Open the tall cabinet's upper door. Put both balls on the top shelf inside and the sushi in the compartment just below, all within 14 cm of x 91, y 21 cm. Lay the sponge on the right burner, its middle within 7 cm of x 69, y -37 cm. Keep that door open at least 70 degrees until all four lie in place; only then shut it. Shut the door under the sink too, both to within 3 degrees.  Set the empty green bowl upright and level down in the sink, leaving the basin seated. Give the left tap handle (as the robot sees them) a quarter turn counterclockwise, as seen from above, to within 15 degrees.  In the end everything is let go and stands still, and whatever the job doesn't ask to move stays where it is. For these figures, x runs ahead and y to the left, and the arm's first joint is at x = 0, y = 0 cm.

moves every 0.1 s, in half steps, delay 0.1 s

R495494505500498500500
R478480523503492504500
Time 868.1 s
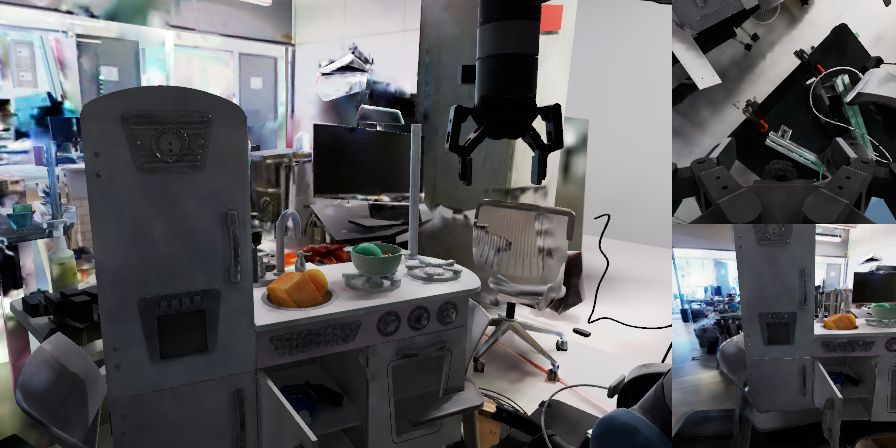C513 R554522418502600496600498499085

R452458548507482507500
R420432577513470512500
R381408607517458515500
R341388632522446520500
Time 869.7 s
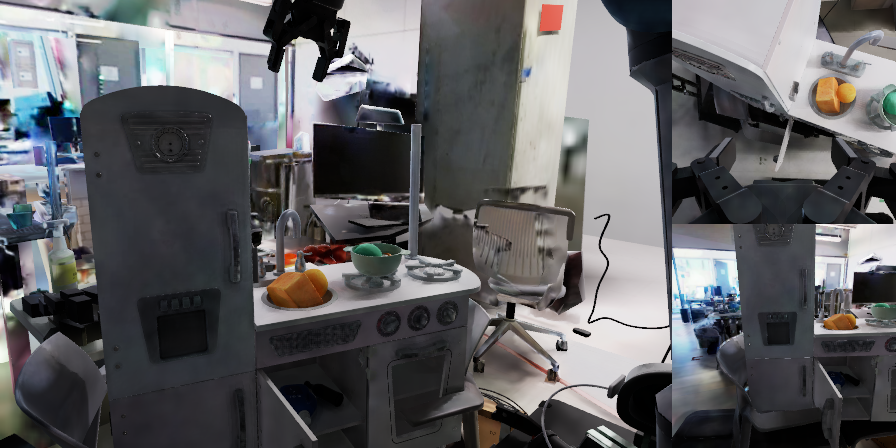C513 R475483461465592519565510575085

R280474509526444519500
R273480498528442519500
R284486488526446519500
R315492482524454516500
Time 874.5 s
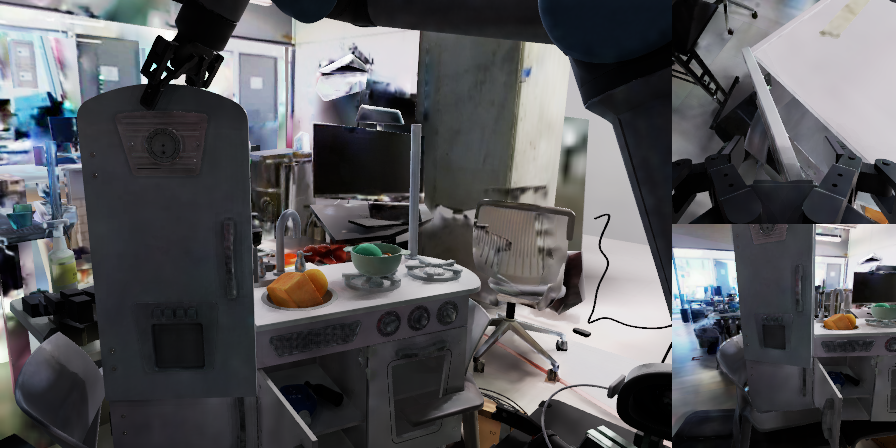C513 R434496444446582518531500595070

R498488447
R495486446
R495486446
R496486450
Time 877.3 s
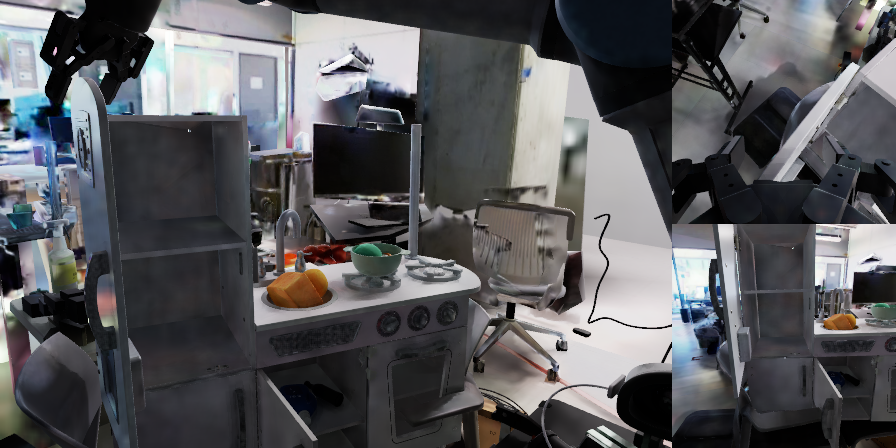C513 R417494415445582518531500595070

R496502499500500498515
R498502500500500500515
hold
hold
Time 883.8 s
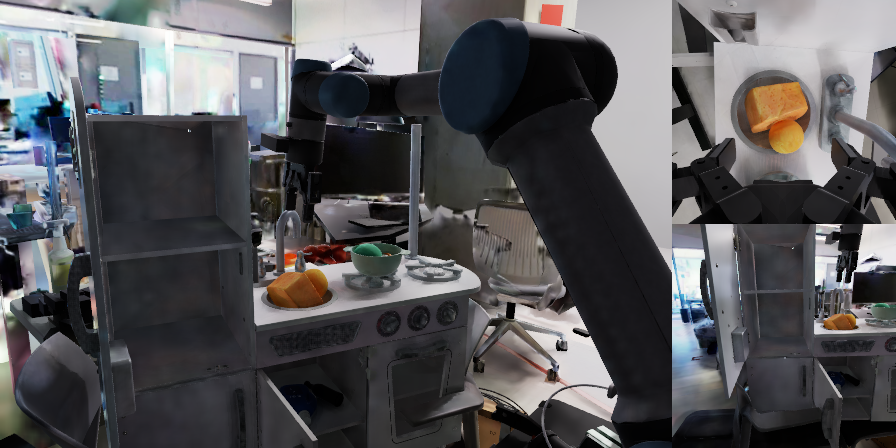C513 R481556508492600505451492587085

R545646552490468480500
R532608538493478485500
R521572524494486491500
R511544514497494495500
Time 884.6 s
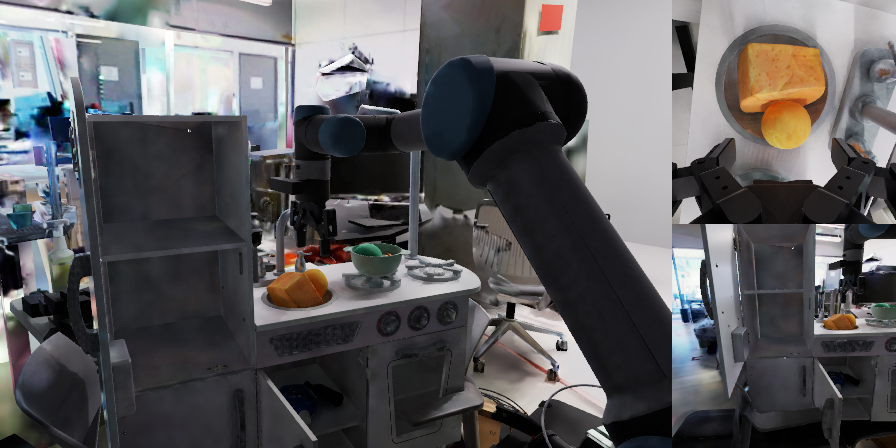C513 R486572514500600500440499580085

R501510504
R500506502
hold
hold
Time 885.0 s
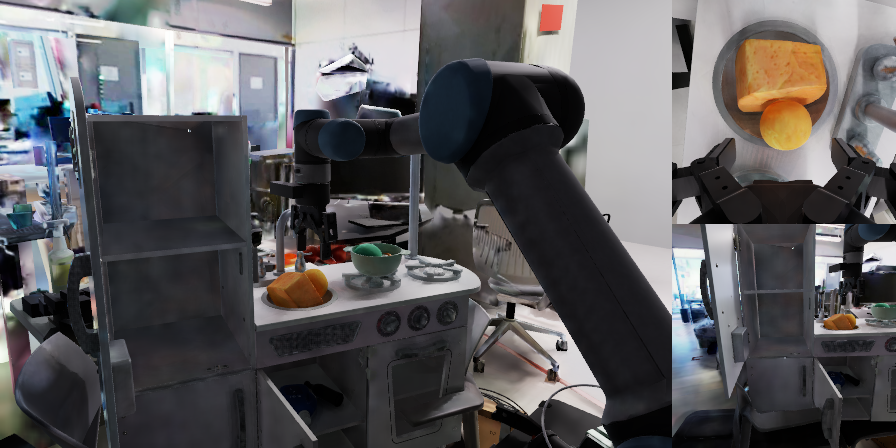C513 R487574515500600500440500580085

hold
R500496500
R500496500
R500496500
R500496498
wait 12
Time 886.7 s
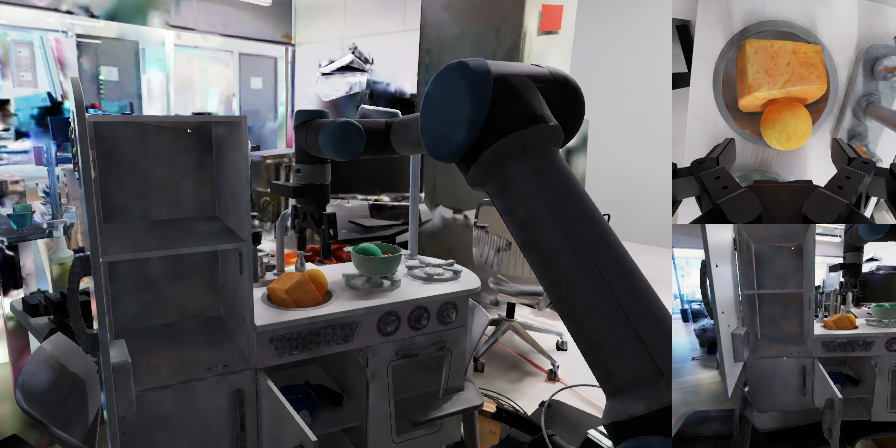C513 R487574515500600500440500580085

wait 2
R498512502
R498524502500498500500
R498536502
R498546502
R498554502498496500500
R498554502
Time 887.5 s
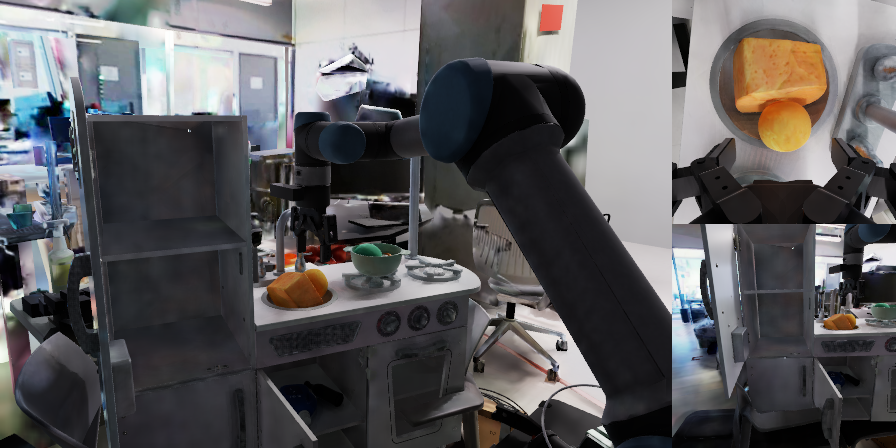C513 R486576515500600501440499580085

R500560500
R500562500
R502566500
R502568502
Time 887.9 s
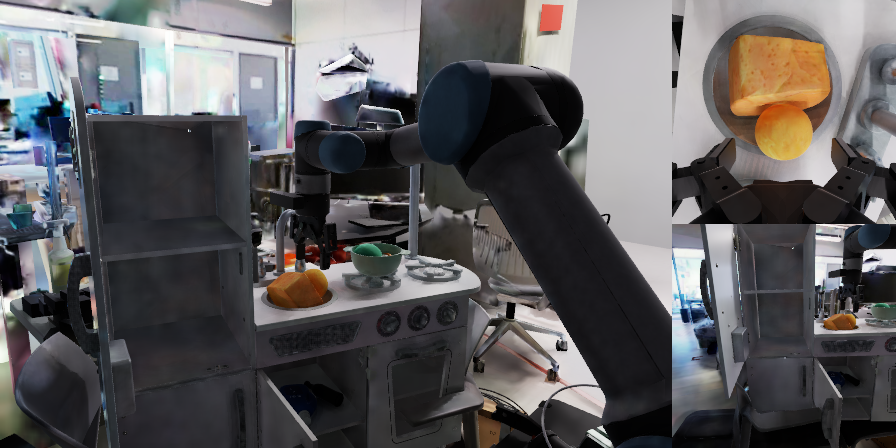C513 R486581515499600501439499579085

R502570502
R502564502
R502554502
R502544502
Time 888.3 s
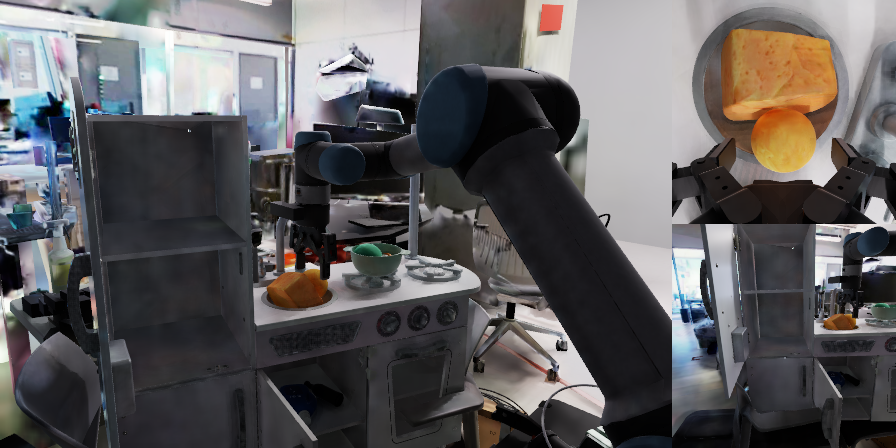C513 R486586515499600501439499579085

R502538500
R502532500
R502530500498500498460
R502526500498500498460
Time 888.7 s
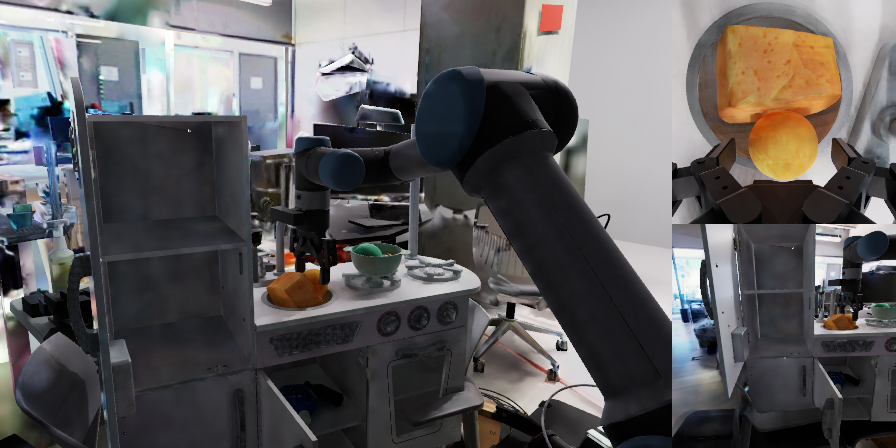C513 R486588515499600501439499579085

R502524500498500498460
R502522500
R504522499497500496460
R502520500498498498460
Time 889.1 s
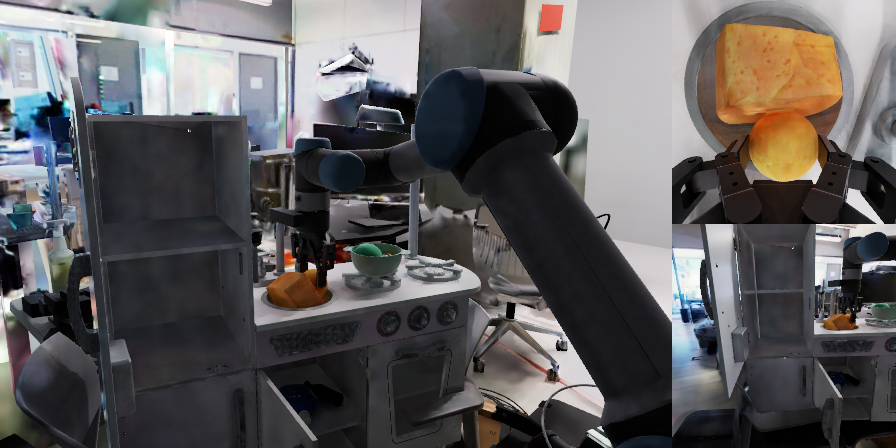C513 R486589515499600501439499579052

R502516500498498498460
R502510500500500498460
R502504500500500498460
hold
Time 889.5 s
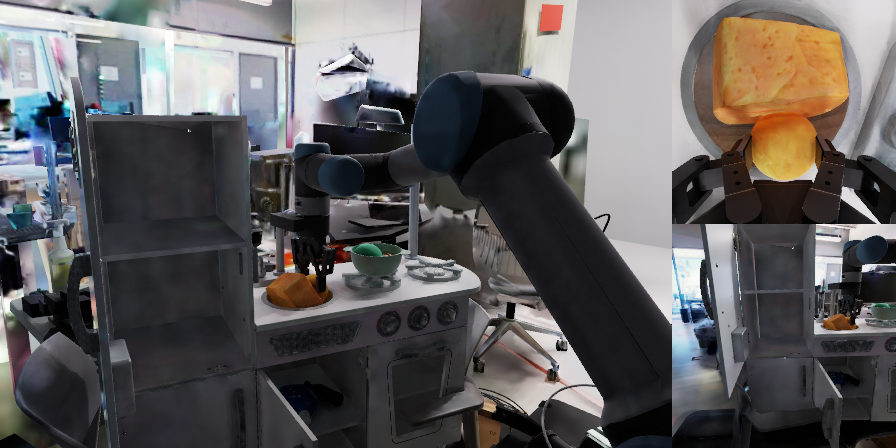C513 R486591515500600500438500579052

hold
R500496500
R498494500
R498448500
R498402500
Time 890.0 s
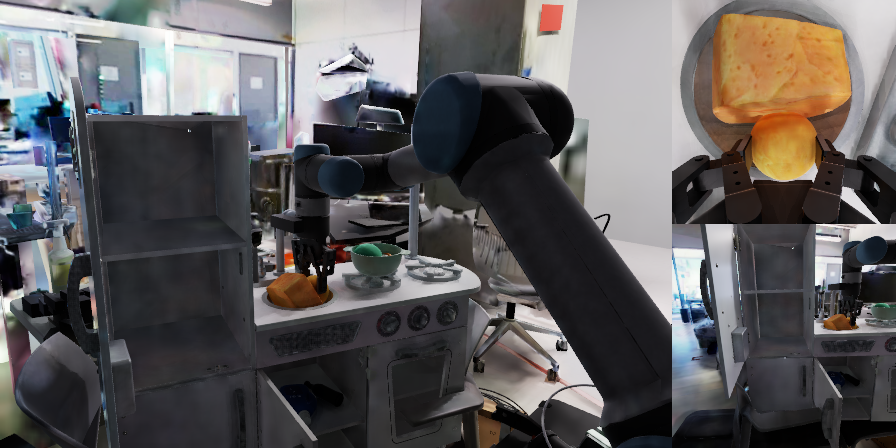C513 R487591515501600499438501579052

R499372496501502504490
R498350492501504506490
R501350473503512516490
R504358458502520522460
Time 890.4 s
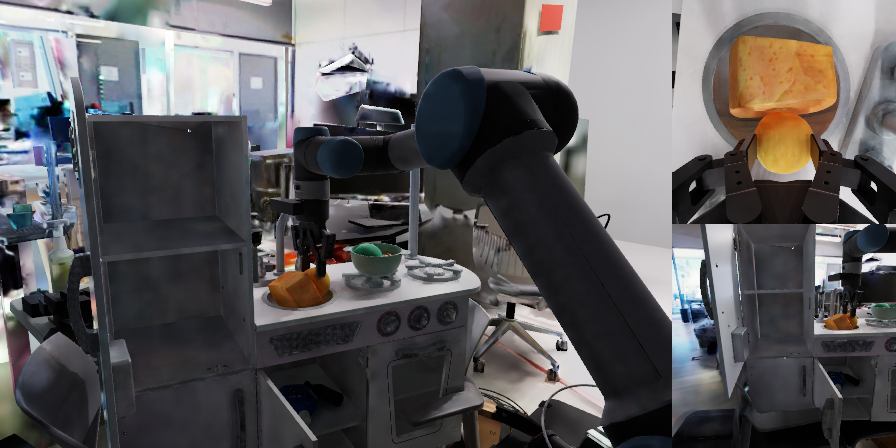C513 R486578514500600499439501579043

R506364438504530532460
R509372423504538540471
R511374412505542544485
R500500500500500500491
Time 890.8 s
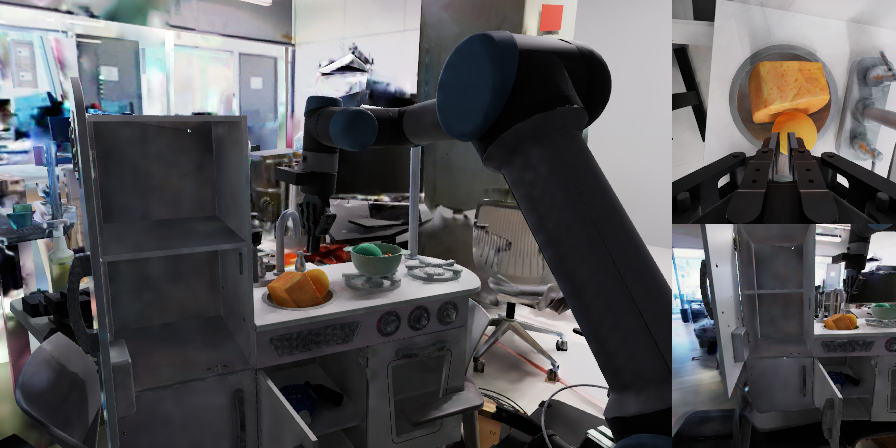C513 R487564507487599500450493586004

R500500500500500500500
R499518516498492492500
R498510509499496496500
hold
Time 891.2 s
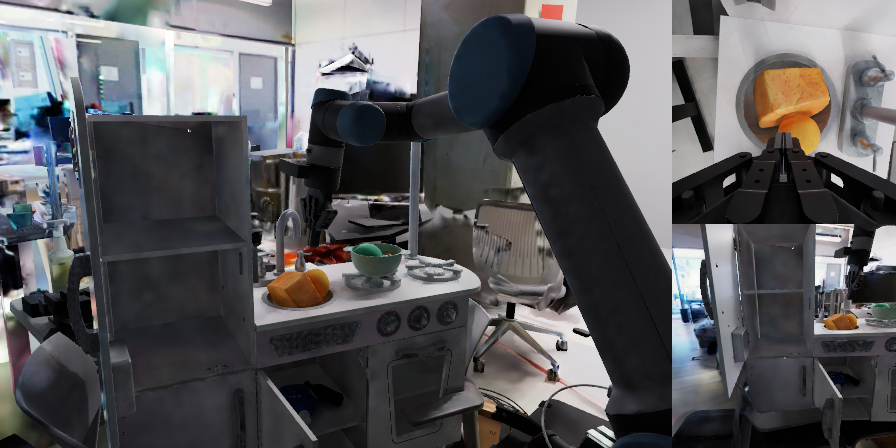C513 R487564507487599500451493587001

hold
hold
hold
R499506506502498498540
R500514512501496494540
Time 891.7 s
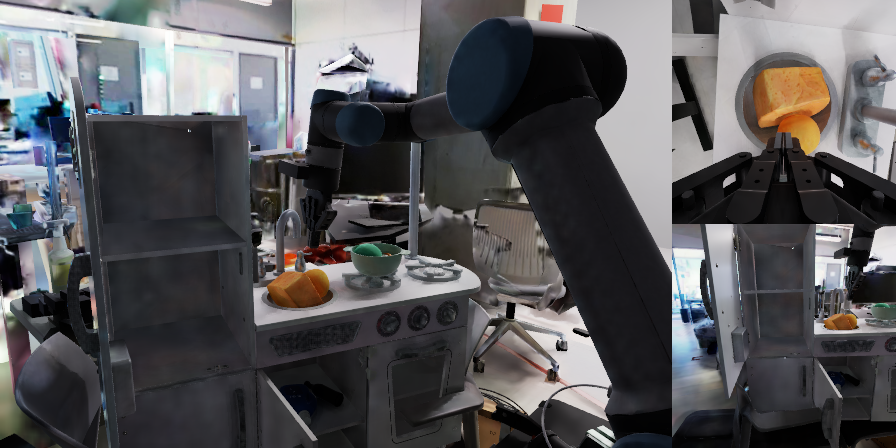C513 R487564507487599500451493587001

R500522518500496492540
R500526520500496492540
R500526520500496492529
R500526520500496492516
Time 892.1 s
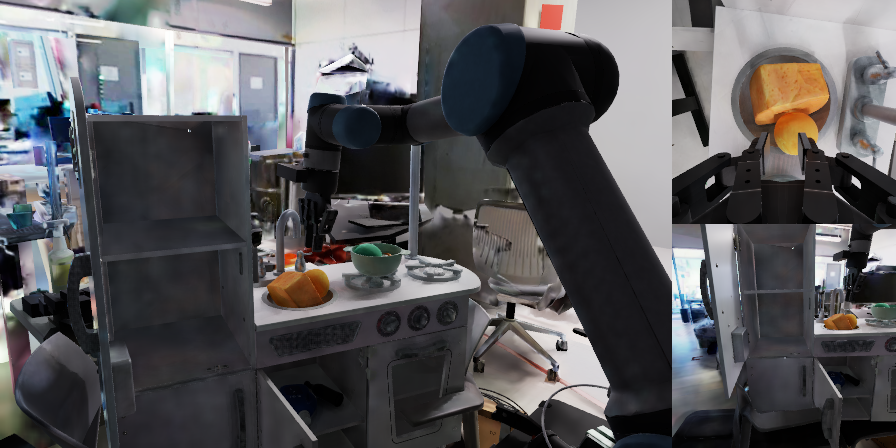C513 R487567509490600500449495586040

R501522516500496492500
R501520514498496492540
R501518514499496494540
R500516512499498494540
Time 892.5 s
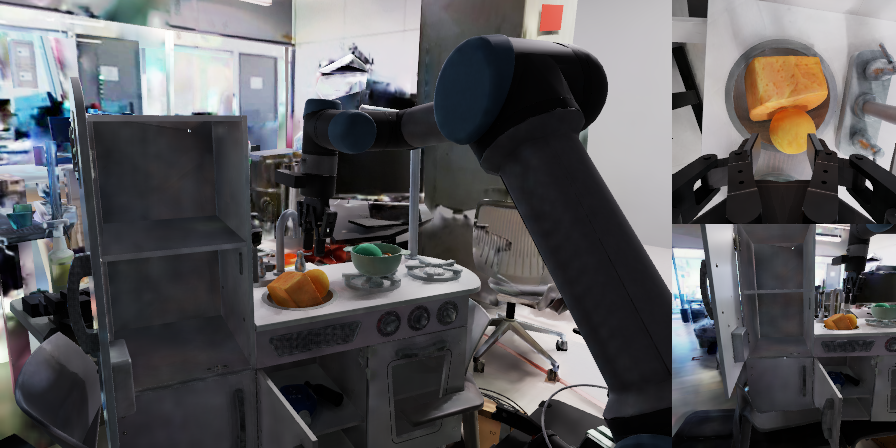C513 R487569511494600500448497585043

R500516512499498494540
R500514512501498494530
R500514510501498494516
R502512510
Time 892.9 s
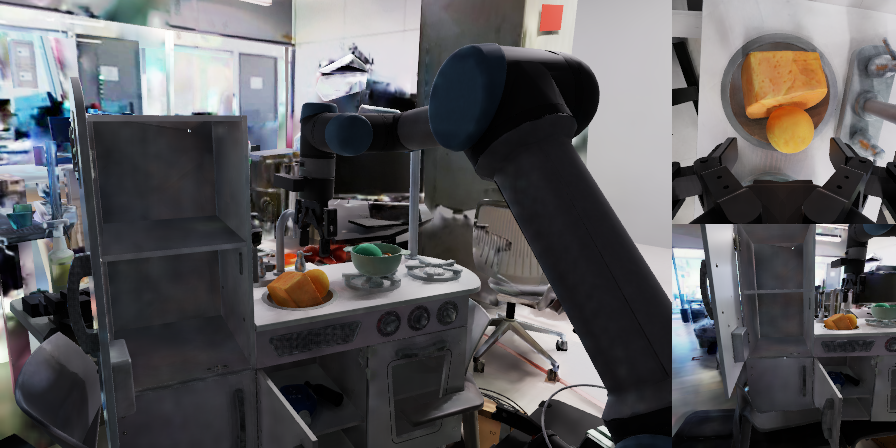C513 R487571512496600500447498585083

R502512508
R502510508
R501510506500498498500
R501510506
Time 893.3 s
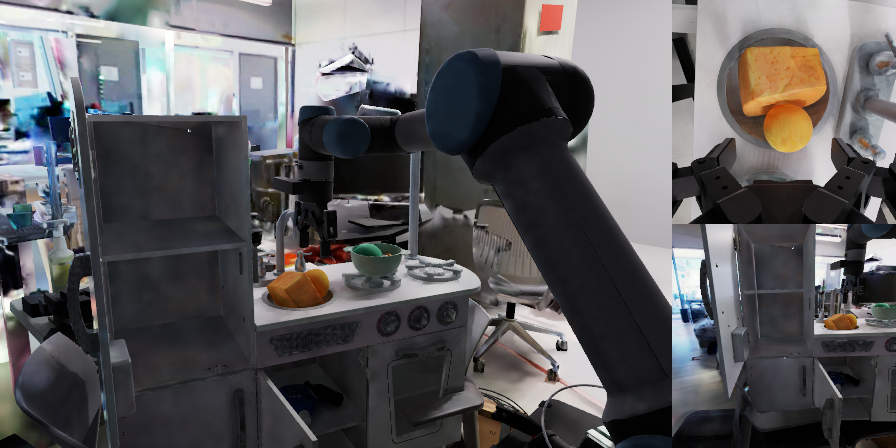C513 R487572513497600500447498584085

R501508506499498496500
R501508506
R501508506
R499508506
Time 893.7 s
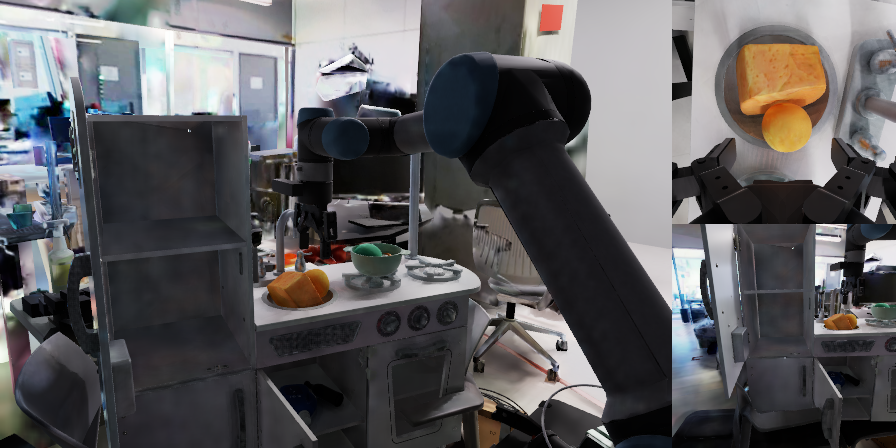C513 R487573514499600500446499584085

R499508506
R499508504500498498500
R501508504
R501508504
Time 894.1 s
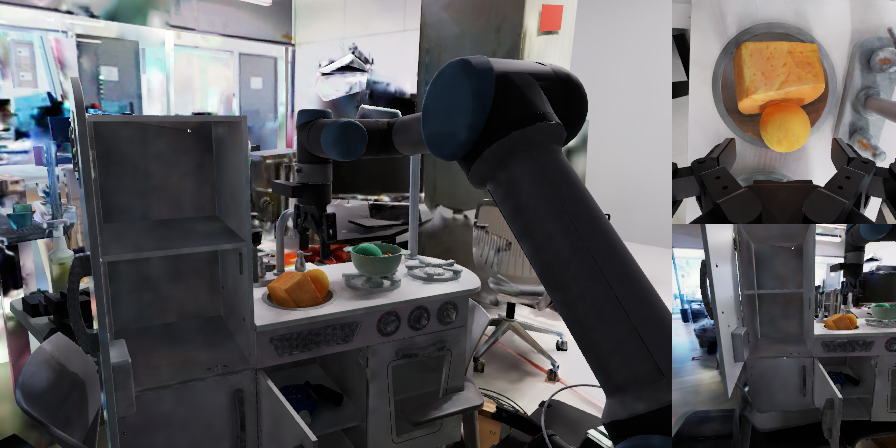C513 R487574515499600500446500584085

R501506504499498496500
R501504504
R500504502
hold
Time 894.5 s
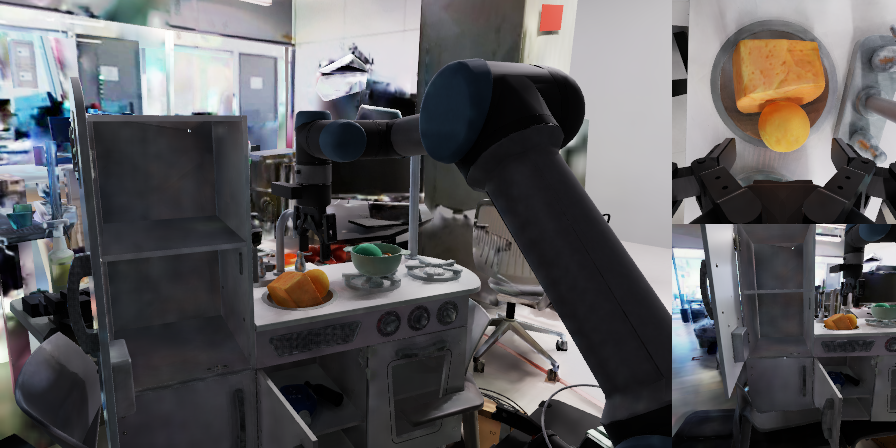C513 R487575515500600500445500584085

hold
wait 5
R500512500
R500524500
R500536502
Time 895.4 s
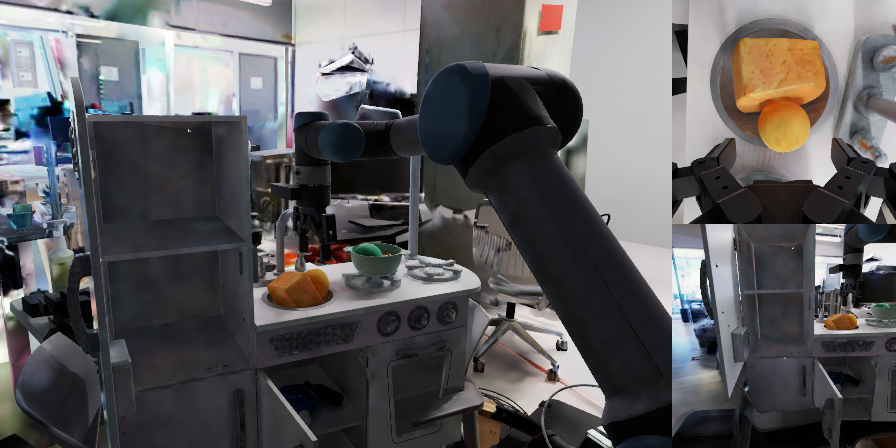C513 R487575515501600500445501583085

R500544502
R500548502
R500540500
R502542500
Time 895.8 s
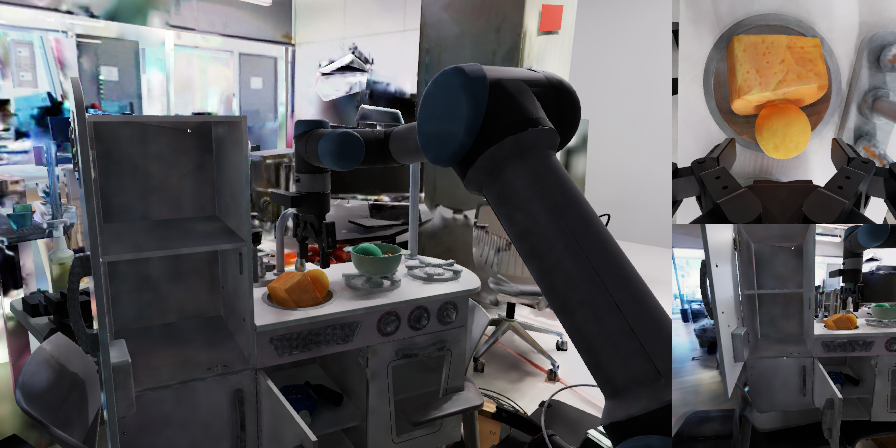C513 R487580515501600500445501583085

R502542500
R502546500
R502550500
R502552500
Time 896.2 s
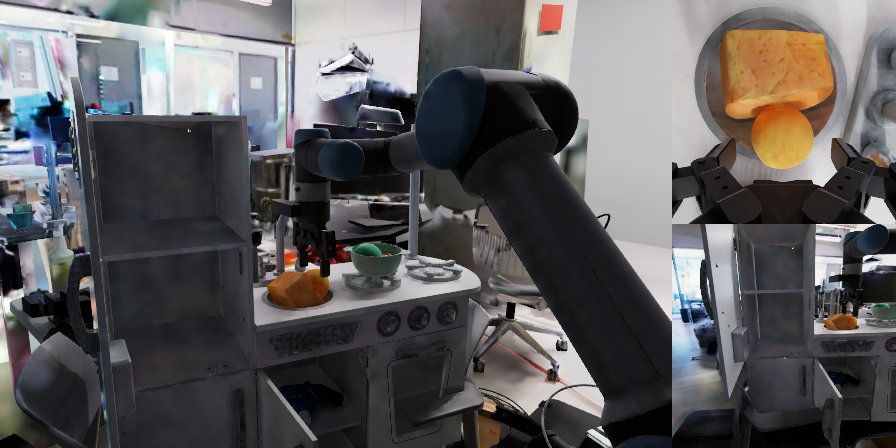C513 R487585515501600500445501583085

R502542500
R502532500
R502522500
R502516500
